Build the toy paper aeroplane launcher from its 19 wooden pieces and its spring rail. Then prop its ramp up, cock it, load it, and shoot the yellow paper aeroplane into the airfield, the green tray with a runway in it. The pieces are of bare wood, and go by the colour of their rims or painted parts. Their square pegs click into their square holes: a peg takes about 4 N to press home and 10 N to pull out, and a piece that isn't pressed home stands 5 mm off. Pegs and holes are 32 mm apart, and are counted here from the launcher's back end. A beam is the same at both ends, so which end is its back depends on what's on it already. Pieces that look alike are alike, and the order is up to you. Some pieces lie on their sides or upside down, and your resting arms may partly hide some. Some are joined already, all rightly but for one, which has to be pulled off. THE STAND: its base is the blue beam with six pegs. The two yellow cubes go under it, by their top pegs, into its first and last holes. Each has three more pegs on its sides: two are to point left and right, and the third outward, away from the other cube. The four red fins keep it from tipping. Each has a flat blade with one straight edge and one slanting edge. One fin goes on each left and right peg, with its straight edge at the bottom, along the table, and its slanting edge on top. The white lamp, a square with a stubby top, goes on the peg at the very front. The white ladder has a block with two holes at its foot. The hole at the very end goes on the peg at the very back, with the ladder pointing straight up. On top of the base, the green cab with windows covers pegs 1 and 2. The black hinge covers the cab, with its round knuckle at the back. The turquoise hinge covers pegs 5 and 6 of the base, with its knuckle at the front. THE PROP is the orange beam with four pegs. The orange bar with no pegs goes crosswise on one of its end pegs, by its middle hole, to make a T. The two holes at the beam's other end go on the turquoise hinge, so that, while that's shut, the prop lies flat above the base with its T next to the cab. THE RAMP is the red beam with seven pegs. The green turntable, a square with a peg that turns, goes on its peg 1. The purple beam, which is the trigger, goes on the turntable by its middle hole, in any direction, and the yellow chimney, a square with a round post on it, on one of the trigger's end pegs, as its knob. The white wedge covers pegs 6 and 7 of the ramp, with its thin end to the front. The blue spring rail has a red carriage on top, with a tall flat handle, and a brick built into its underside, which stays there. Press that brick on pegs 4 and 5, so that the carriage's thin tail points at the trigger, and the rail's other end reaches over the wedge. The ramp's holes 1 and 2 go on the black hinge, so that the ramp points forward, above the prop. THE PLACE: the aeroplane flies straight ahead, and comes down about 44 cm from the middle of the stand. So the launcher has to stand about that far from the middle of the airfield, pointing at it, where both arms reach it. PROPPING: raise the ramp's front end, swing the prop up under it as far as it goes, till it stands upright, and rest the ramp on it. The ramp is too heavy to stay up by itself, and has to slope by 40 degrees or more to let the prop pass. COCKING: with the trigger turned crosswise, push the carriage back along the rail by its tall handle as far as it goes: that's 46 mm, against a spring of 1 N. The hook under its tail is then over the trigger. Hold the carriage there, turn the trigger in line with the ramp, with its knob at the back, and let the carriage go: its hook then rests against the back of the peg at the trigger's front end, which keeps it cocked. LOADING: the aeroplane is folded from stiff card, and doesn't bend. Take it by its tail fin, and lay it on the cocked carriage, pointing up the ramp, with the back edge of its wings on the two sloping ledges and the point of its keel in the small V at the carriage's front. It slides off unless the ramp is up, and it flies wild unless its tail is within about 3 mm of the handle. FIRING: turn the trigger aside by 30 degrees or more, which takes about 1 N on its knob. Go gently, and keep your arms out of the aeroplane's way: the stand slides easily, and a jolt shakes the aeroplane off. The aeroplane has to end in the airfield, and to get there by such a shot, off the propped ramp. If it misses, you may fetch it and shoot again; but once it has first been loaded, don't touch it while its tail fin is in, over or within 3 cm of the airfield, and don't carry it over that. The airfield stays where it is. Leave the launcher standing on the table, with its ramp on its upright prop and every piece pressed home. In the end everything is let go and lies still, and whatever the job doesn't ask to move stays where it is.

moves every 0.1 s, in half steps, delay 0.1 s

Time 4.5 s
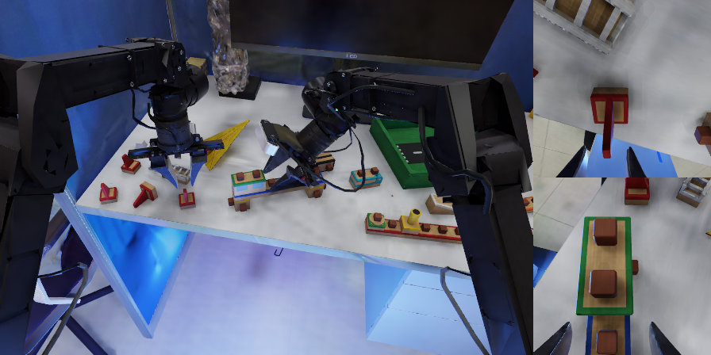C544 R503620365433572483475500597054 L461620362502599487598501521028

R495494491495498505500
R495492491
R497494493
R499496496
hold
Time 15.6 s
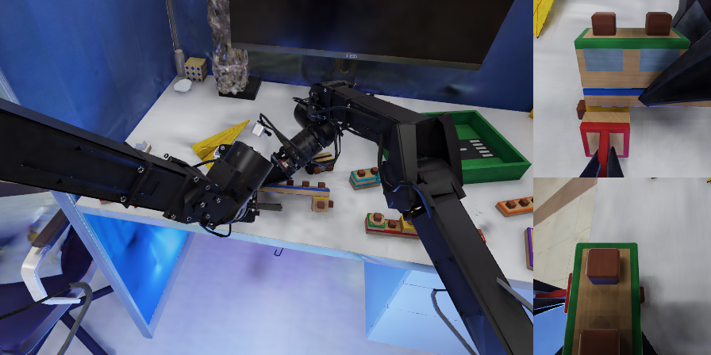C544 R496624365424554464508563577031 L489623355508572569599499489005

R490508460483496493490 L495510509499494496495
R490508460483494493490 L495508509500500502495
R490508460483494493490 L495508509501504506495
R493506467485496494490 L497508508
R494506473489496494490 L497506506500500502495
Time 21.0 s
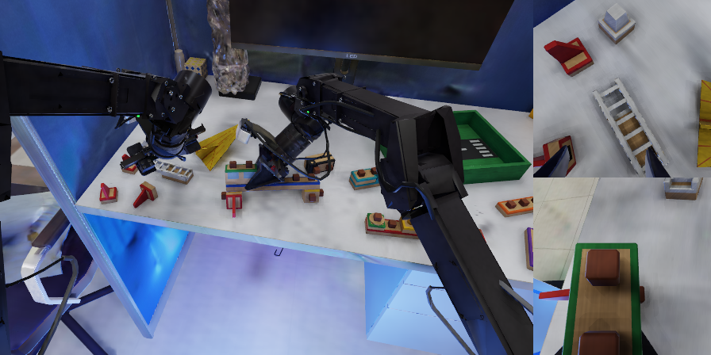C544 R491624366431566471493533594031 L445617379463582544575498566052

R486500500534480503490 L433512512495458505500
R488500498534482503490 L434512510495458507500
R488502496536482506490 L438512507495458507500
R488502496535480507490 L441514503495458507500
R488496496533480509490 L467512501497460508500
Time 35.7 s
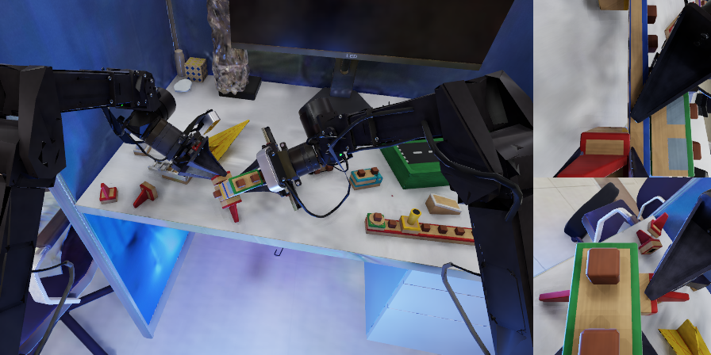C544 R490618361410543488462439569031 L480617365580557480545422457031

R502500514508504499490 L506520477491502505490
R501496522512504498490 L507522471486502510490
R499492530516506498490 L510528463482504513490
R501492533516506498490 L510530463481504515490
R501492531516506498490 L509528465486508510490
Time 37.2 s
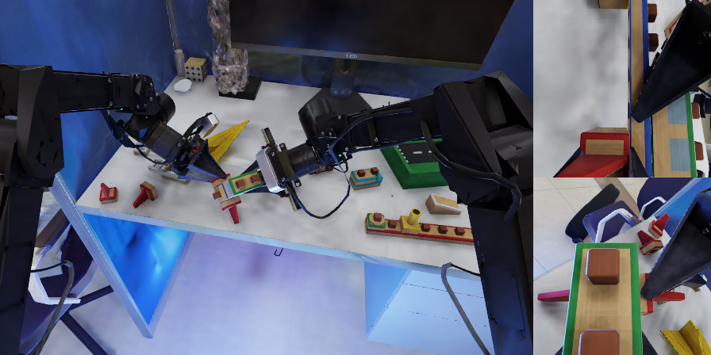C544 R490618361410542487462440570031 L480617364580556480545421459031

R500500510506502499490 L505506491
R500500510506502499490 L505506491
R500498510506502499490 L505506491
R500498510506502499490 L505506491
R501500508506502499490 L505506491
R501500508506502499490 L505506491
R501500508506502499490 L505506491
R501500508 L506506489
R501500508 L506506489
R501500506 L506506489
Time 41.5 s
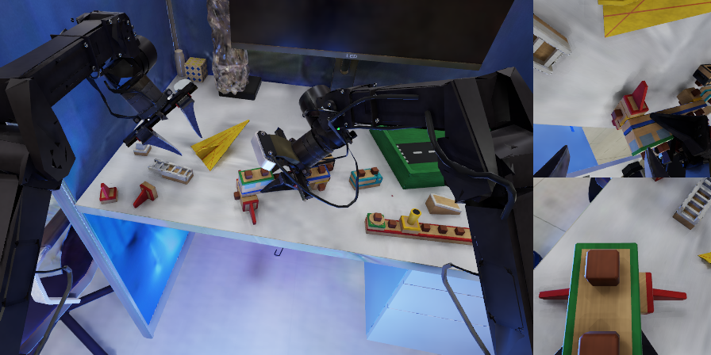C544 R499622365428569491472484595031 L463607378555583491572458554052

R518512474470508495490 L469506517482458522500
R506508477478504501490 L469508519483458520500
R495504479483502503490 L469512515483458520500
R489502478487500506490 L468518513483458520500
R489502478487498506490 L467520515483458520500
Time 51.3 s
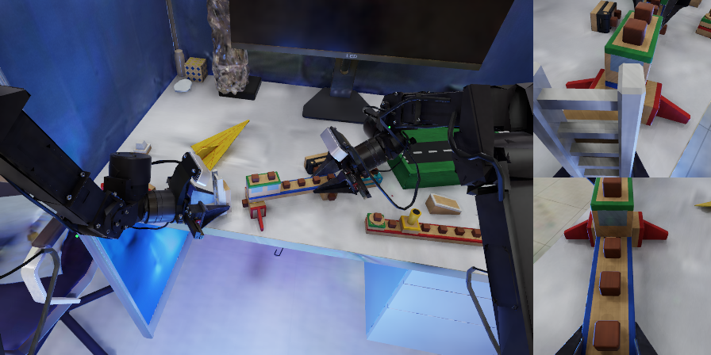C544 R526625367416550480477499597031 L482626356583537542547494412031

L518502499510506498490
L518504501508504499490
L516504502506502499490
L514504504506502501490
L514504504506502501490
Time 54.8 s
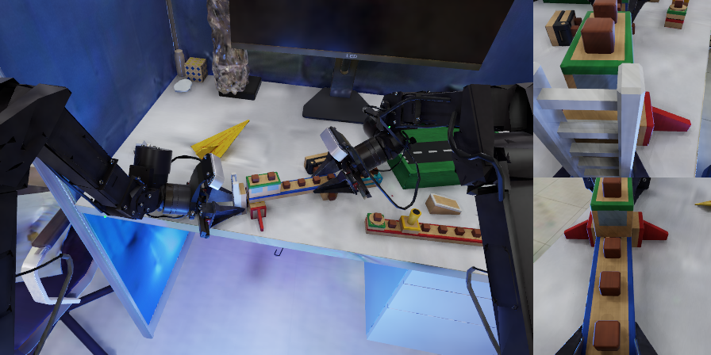C544 R526625367416550480476500597031 L490629359592534522523501403031

R498506498 L501500494
R498506498 L501500496
R500506498 L501502496
R500504498 L501502496
R498504498 L501500496
R500504498 L501502496
R500504500 L501502496
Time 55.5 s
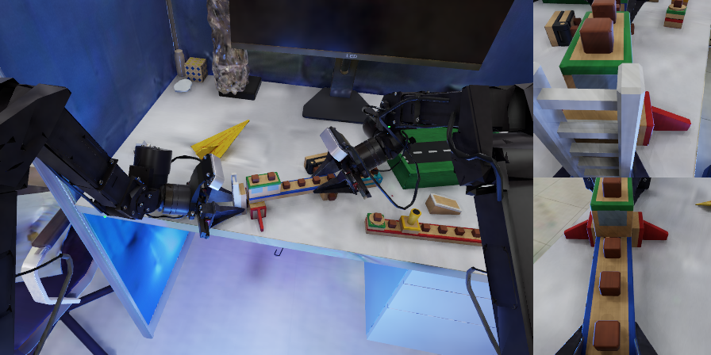C544 R526625367416550479476500597031 L490629359592534522523502403031

hold
hold
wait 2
R491500495500498500490 L514494498502504498490
R481498489497496504490 L527486498507506497490
R472494486497496508490 L533480497507508495490
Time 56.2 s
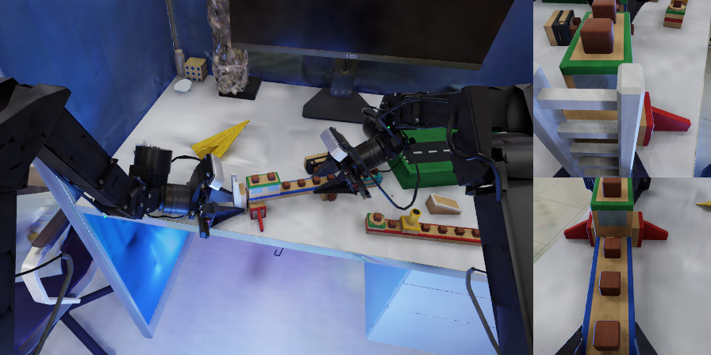C544 R525625367416550479476500597031 L490629359592534521522501403031

R464488484496496510490 L533476497505510491490
R464486484496496512490 L531474497507512491490
R464486484496494512490 L531474495513512492490
R464488484496494512490 L531476495521512495490
R470490487497496508490 L525478496517510495490
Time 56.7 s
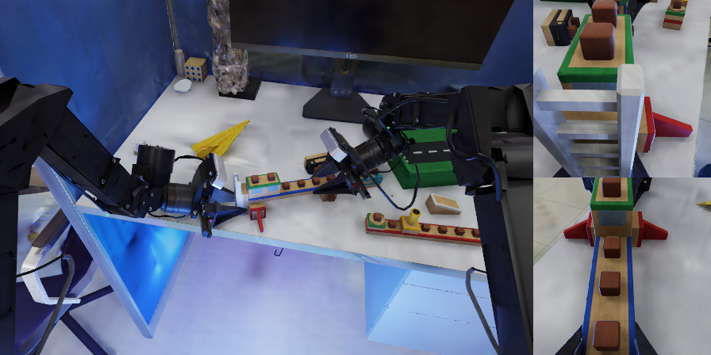C544 R525625367416550479476501597031 L491629359592534521522500403031

R475492490497496506490 L521482497515508496490
R481496491499498506490 L519484497511506496490
R485498492499498504490 L514488498509504495490
R489500494500498502490 L512490500507504497490
R492502497500498500490 L510492502505504497490
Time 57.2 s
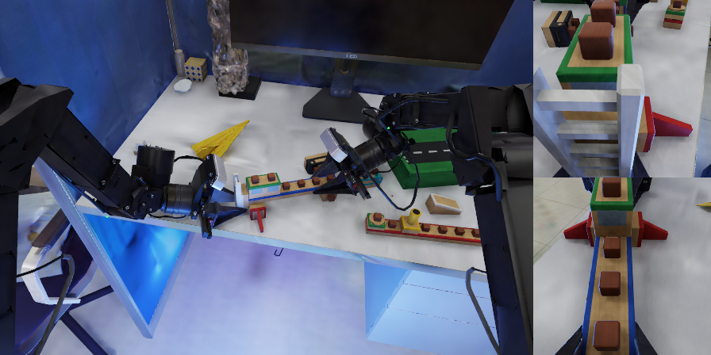C544 R525625367416549479476500597031 L491629359592534522523501403031

R492502497 L510492500
R492500497 L510492500505504497490
R493502495 L510492500505504497490
R493502495 L510492500505504497490
R492502497 L510492500505504497490
R492502497 L510492500505504497490
R493502495 L510492500505504497490
R492500497 L508492499
R492502497 L508492499
R493502495 L510492500
R492500497 L510492500504504499490
R492502497 L508492499
R492502497 L508492499
R492500497 L508492499
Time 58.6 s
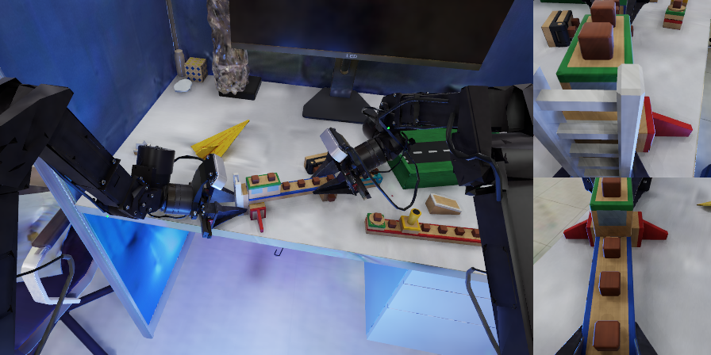C544 R525625367416549479476500597031 L491629359592534521522501403031

R492500497 L510492500
R498500500 L504498501502502498490
R504498503502500500490 L498502502500500500490
R502498502500502500523 L500500502502500500523
R502498502500502500523 L500500502502500500523
R502498502502500500519 L500500502502498500519
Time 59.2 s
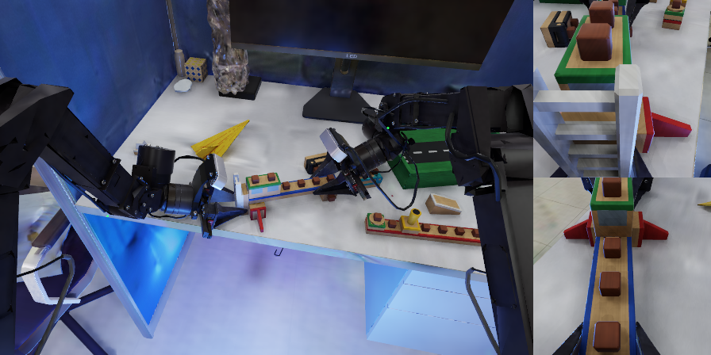C544 R525625366416549478475500597041 L491629358592534520521501402042

R513496508 L490502511
R515496510 L490502513
R515496510 L490502511
R511496508 L493502507
R521478507 L478484501
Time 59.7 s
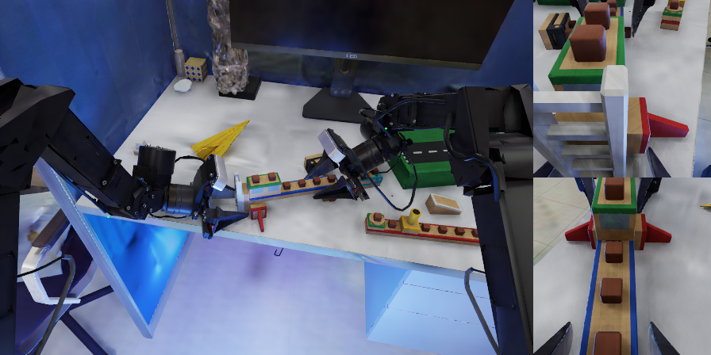C544 R525625366416549478475500597052 L491629359592533521522502402053

R533460509 L460468494
R528464502500498490500 L446454496501496506500
R521478493499496480500 L438454498502492514500
R510486489502494476500 L444464497503490517500
R502490490502494472500 L446478510503486523500
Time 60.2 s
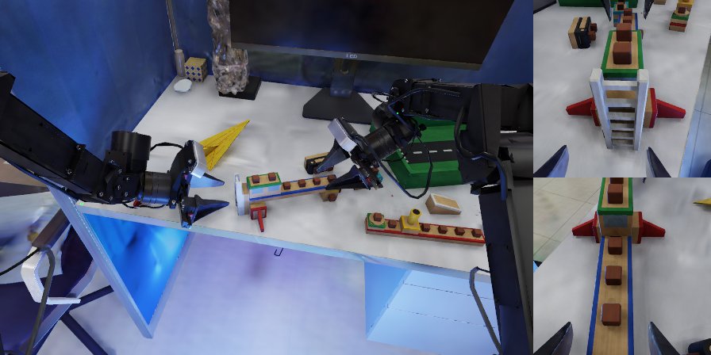C544 R530620367419555478474501597052 L480621359589538527527505404053

R499496492503494466500 L441482525501482531500
R499498494502496474500 L458486522501486522500
R501496496504498474500 L463490531501488522500
R503496496507500471500 L458490546498486528500
R504496501506500473500 L463488545498486524500
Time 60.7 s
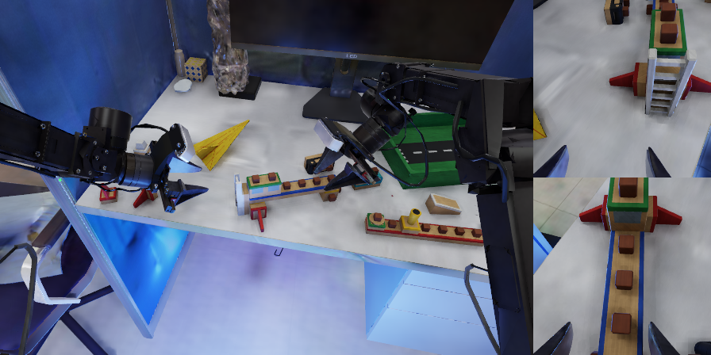C544 R529619366434571476471505595052 L470617366576553537536512408053

R500496502508500473500 L461492541496488526500
R504496503509502469500 L456492546495486530500
R505492505511502471500 L461490543496488526500
R503490507512504472500 L457492540494488527500
R506488511515506468500 L451490543491488531500
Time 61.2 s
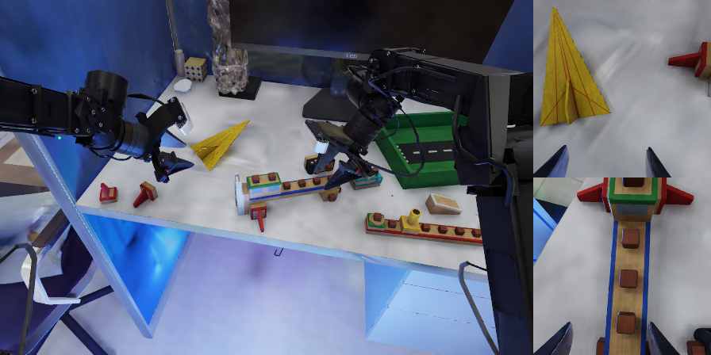C544 R529618365451585480471506596052 L460613378559567544543521412053

R504488511512504476500 L459492532494490525500
R504488511512506476500 L456498520489492529500
R508484511516508472500 L447500518485490534500
R504494511516506476500 L440502511482492540500
R496508510513504484500 L438508498480492539500
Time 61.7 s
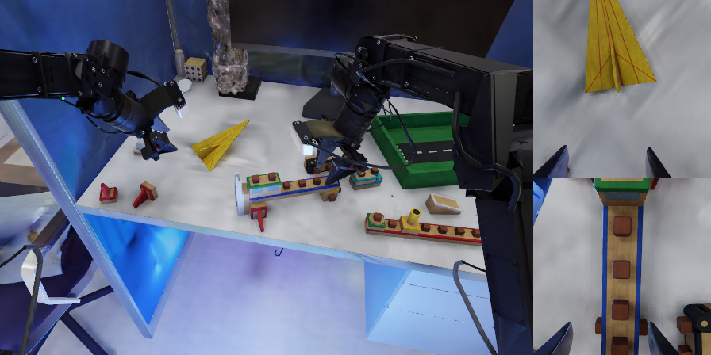C544 R529616366469594489475503597052 L450610387538581544544526414053

R501514508507504491500 L440518481476496539500
R503504509505504495500 L442522471474498538500
R503496509 L445526461472500538500
R503496507 L450528456470502536500
R503496505 L453528450468504534500
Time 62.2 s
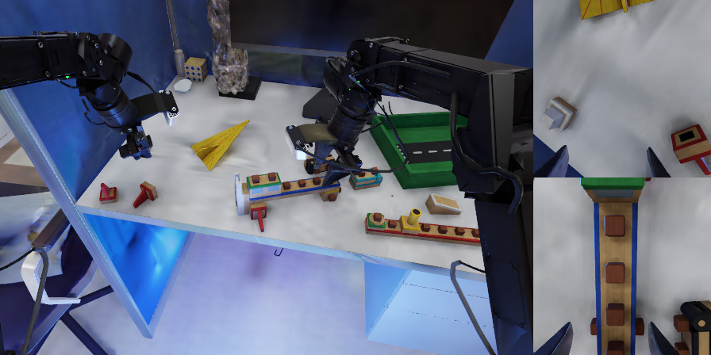C544 R529618367474596492477501597052 L437614383510595529539523411053

R503498505 L456526445468506534500
R501498504 L456522443468508534500
R501498504 L462516448471510530500
L471508463479506521500
L477504468481506517500
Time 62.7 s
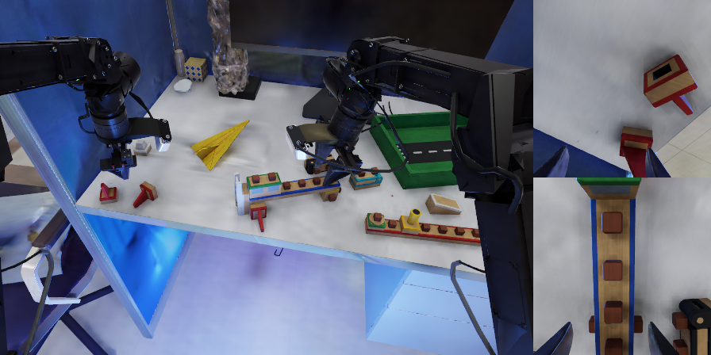C544 R529618367475596493477501597052 L428620373488599507530511405053

L478502470481506515500
L478502470481506515500
L482502473486506514500
L485504479491504509500
L488508484491504507500
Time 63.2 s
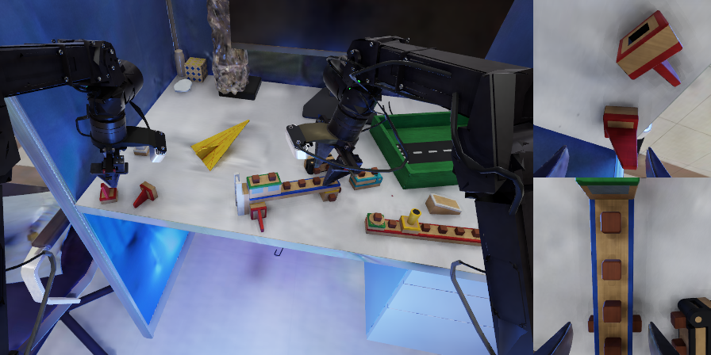C544 R529617367475596494477500597052 L423621368478598498526504404053

L490510486493502505500
L488512486493502505500
L490510488493502505500
L491506493495502503500
L493502493
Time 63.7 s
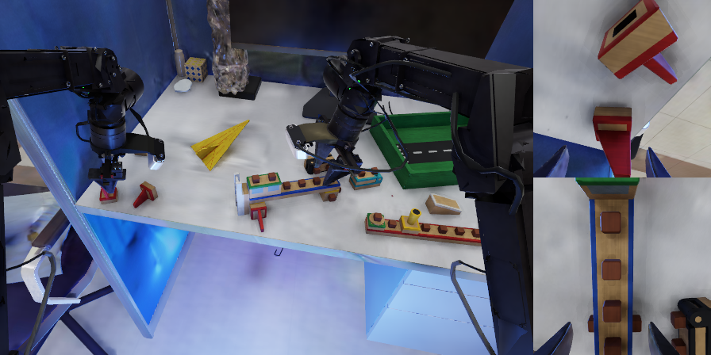C544 R529617367475597494477500597052 L422623367476597495525501403053

L495500493
L497498493
L497498493
L497498493
L499498496
hold
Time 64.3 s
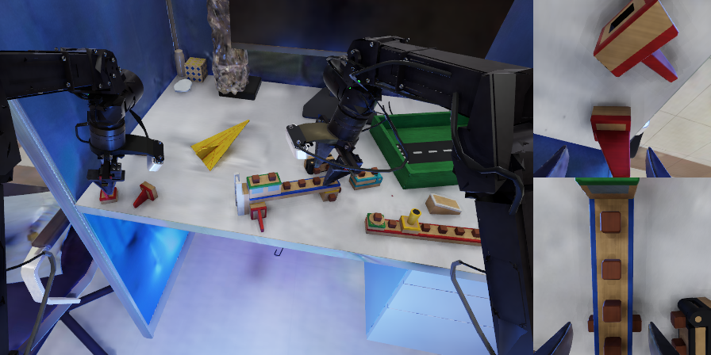C544 R529617368475597494477500597052 L421624366476597495524501403053

hold
hold
hold
R496512499 L496512499
R492524499 L494524499
R490526500 L492528501
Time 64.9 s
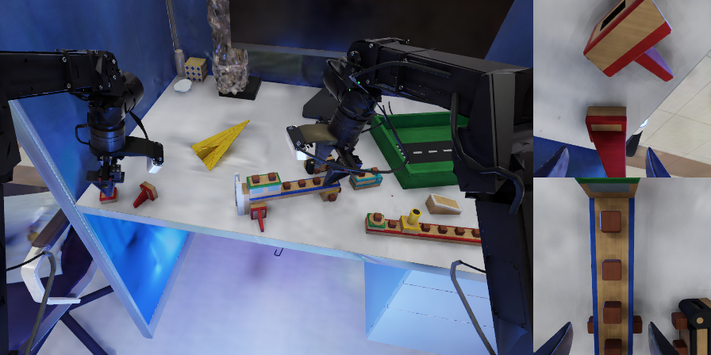C544 R529619367475597494477500597052 L421625365475597494524500403053

R492518501 L493520503
R494520499 L495518503
R496522499 L495518503
R494522499 L494520501
R494522499 L496520501
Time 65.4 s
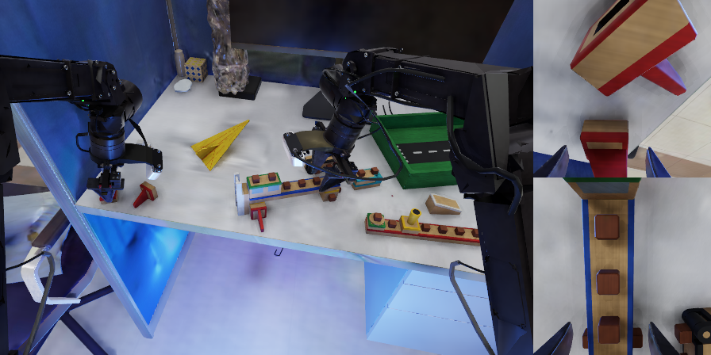C544 R528622368474596495477499597052 L420629365475597494524500403053

R494524497 L496518501
R496520497 L496516501
R496514499498500500460 L498510502500498500460
R496510499500500500460 L498506502500498500460
R498508500500500500461 L498504502500500500461
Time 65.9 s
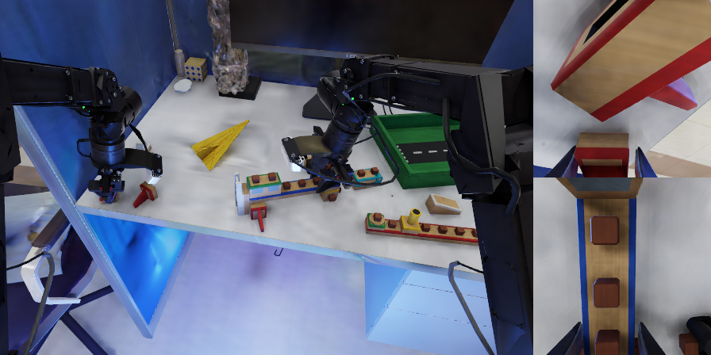C544 R528624367474596494477500597035 L419632365475597494524500403035

R498508500500500500470 L498502502502500500470
R498508500498500500470 L500502502500500500470
R498506500498500500470 L500502502500498500470
R498506500
R498506500
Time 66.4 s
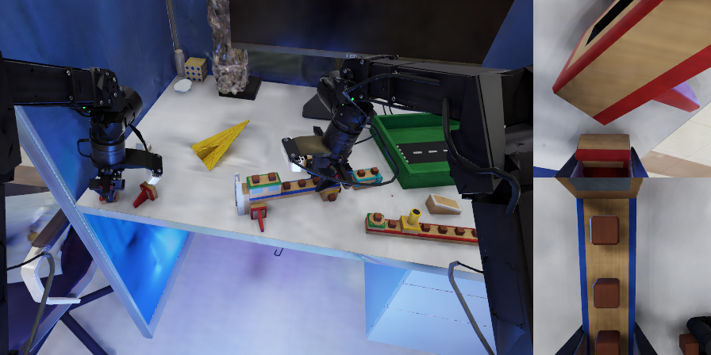C544 R528625367474596494477500597031 L419632365475597494524500403031

R498506500
R498506500
R498504500
R498504500
R498506500
R498504500
R498504500
R498504500
R498504500
R498504500
R498504500
R496502497494506501490 L500476500
R495500493488514500490 L500450500
R494498489482518501490 L516434486500506502490
R494496485477520503490 L535430471502512502490
R497494481477518505490 L537442473502512502490
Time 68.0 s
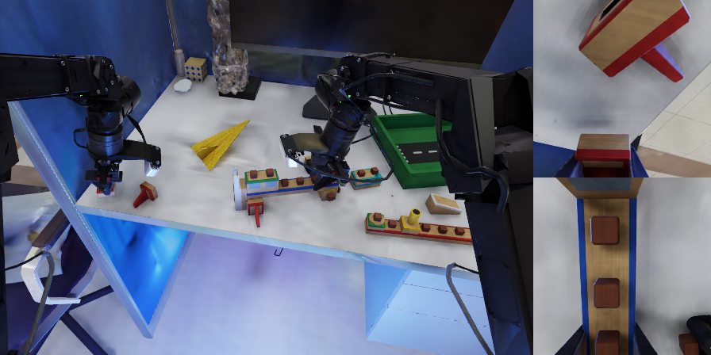C544 R527624368474596492484504599031 L421625365475597495523500403031

R497494477475516504490 L540468464502514502490
R498494475475516506490 L546484452501518504490
R498492473475518506490 L552486449503522505490
R500494476479514505490 L539488472506516501490
R500492474477514505490 L535492473506516501490
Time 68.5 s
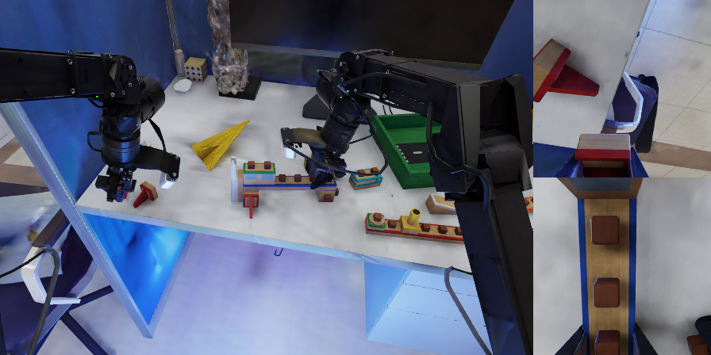C544 R526624368470594485496514599031 L433619355473596498508501400031

R500492476477514505490 L542498464508520503490
R498490473475516506490 L555496456510524504490
R498490473473518506490 L565498461512528502490
R498492475472520508490 L564498467514530502490
R499492478477516507490 L552498476512524502490
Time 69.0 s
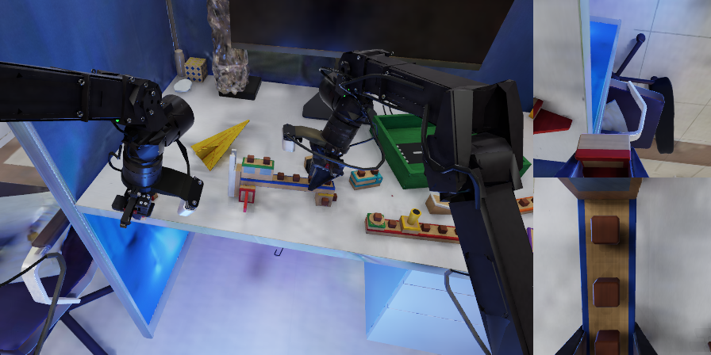C544 R524623366463590477506527596031 L444620345472596508491506401031

R499492478477516507490 L556498480514524500490
R497492477474518508490 L562498481516528500490
R499492478477516507490 L555496486514526500490
R499492478477516507490 L558494489514524498490
R499492478477518507490 L563494485516526498490
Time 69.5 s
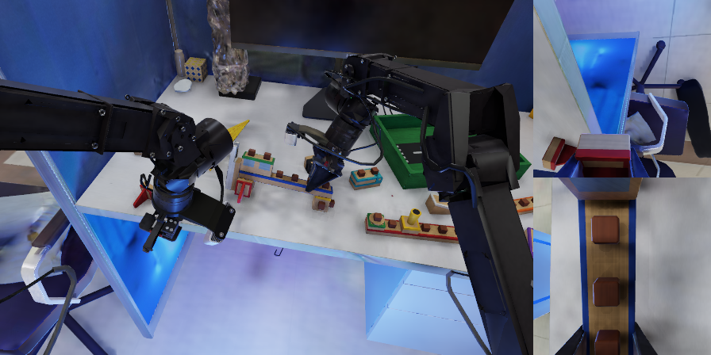C544 R523623364454584470515540590031 L459622339476594522470514406031

R499492480479516507490 L559492487516524498490
R499494482479514507490 L561492485515524496490
R499494482479516507490 L565490486517524497490
R499494482481516507490 L561490485517524497490
R499494482481514507490 L563490485517522495490
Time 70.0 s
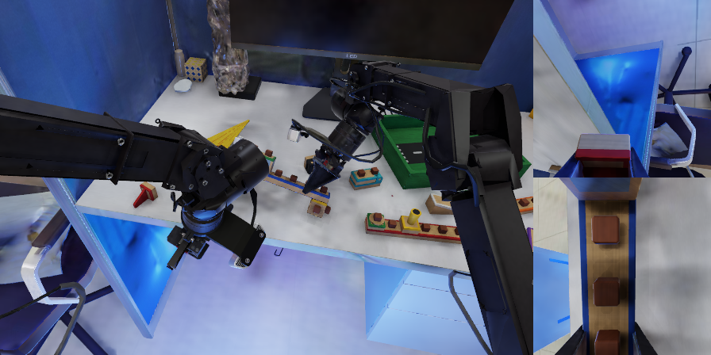C544 R521622361443575466521553582031 L474622335484592536453525415031

R499496482481514507490 L567490486519522493490
R501496482483514507490 L565490488519522493490
R500496484483514507490 L566488490520520491490
R498496484483514507490 L570488493522520487490
R498498484485512506490 L564490494520518487490
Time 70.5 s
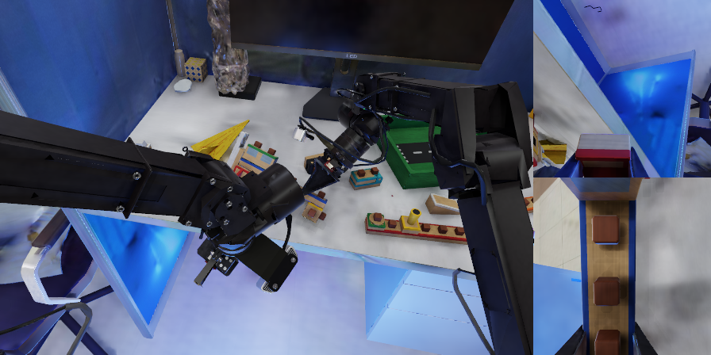C544 R520622359432564465525565572031 L489621331497587549441538429031

R500498486487510504490 L566488504523514485490
R500498486487510504490 L573484513527512482490
R500496488490506502490 L561486513523510483490
R504496490494502497490 L557482525525506480490
R504496490497500495490 L557478537528502478490
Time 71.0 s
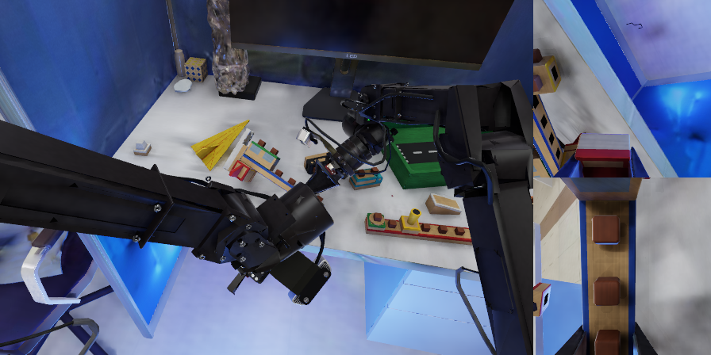C544 R519622358425557466525572565031 L504620331513578562439555443031

R505496493 L548478532523500481490
R505496493497500495490 L540480530521500483490
R505496493497498495490 L538480530519500483490
R505498493497498495490 L536480528519500483490
R505498493 L529480523516498486490
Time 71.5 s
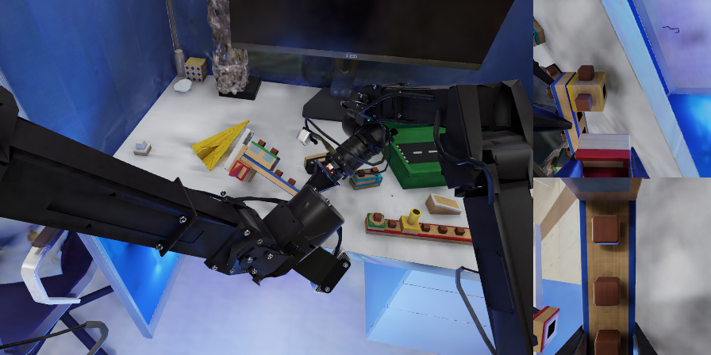C544 R519622358425557466526572564031 L514619338523566572446570453031

R505498495 L519488521511498492490
R505498497 L511496518507500495490
R502500498 L510498516505500497490
L510498516
L512498514
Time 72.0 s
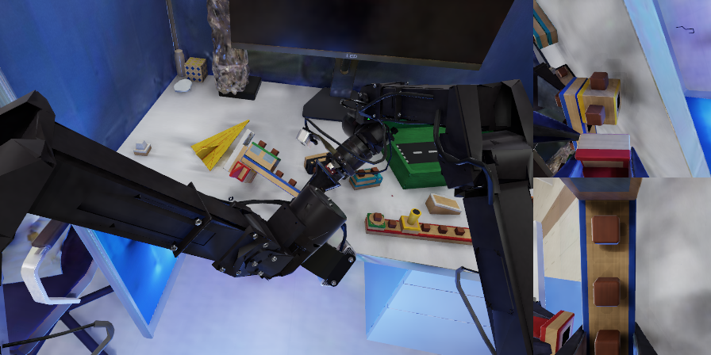C544 R519622357426557465526573563031 L516620341524562575449574456031

L512498514
L511494510503500494490
L507490507
L507488505
L506490503
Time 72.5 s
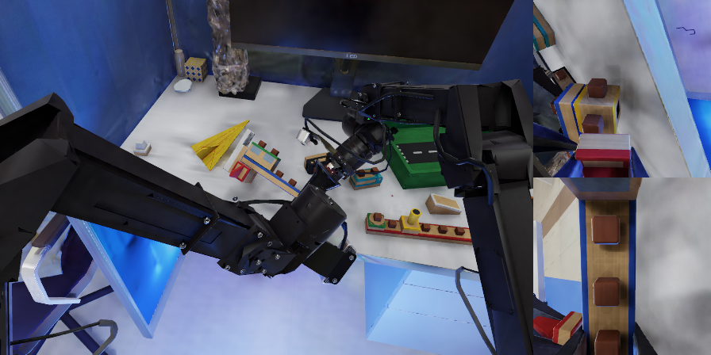C544 R519622357426557465526573564031 L517622343525562575449574456031

L506488503
L506490503
L504492503
L504492501
L502494500
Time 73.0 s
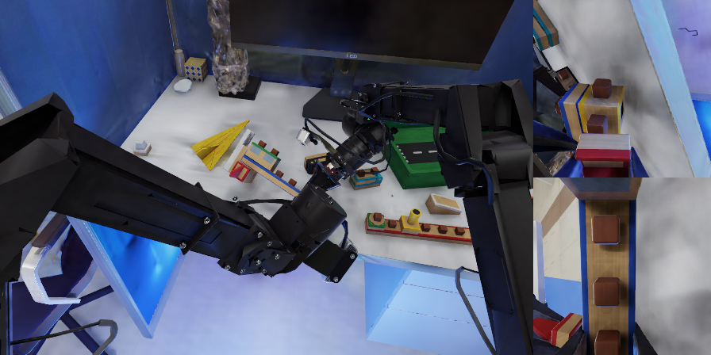C544 R519622357426557465526573564031 L518621343525561575450575456031

L502496500
L502496500
L502496500
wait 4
R502504500 L503504505502496498490
R504508501502500498490 L505508509503492496490
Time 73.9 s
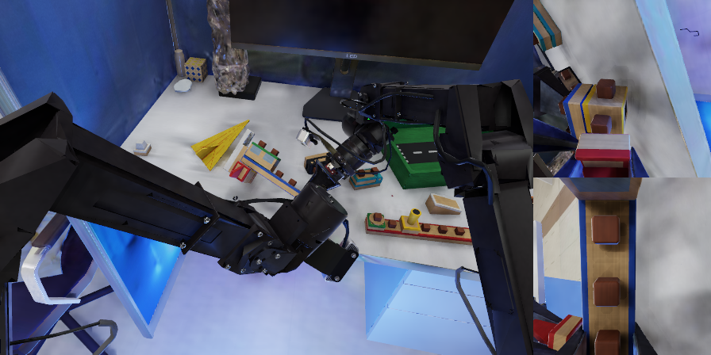C544 R519622357426557465526573564031 L518620343526560576451575457031

R504506501 L507508509503494496490
R502504502 L507508507
R500504500 L512502504
R498502500 L514500502500500498490
R496502499500500500490 L518498501501502496490
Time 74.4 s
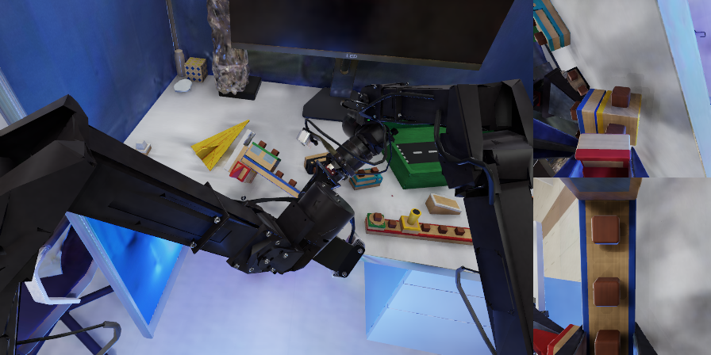C544 R519622357425557465526573564031 L521620345526558577454578457031

R494500499 L524496502501502494490
R494498499 L528496504
R494500499 L529496507498498498490
R494500497 L516506504495490509490
R496500497 L496520501491484521490
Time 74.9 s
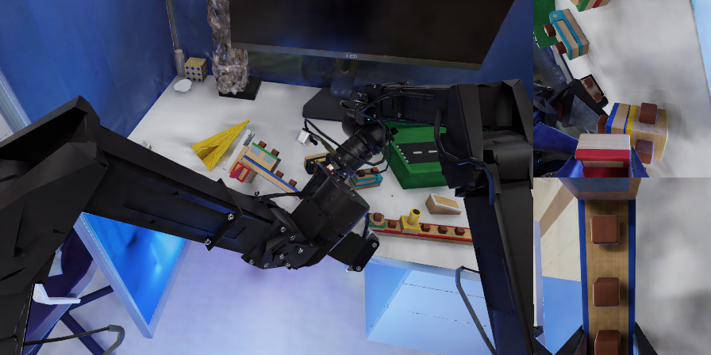C544 R519622357426558465526572564031 L527617346527556578456579458031

L476530496490484525490
R498502498 L470528495493486521490
L475522494493490517490
R500500500498500500490 L475520494496490516490
L473524494494492515490
